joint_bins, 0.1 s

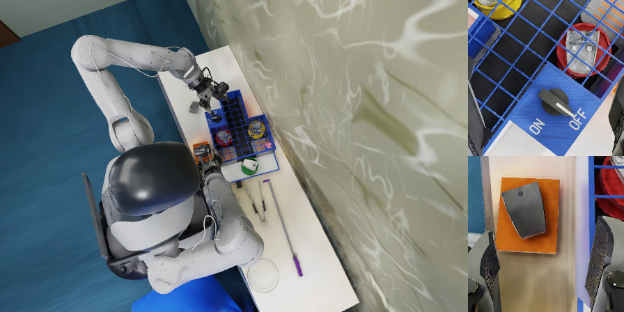R joints 47 -91 -48 -125 28 6 -18, 232 150 138, 3 80 -60, 100 -4 1, 59. L joints 68 36 -55 -121 6 -40 2, 344 306 231, 40 -61 -68, -84 -55 0, 79. Camera 227 -186 1360, 9 23 -97, 94 -33 1

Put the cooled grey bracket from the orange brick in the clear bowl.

132 120 136 134 137 128 142 128 128 128 128 128 128 128 128 166
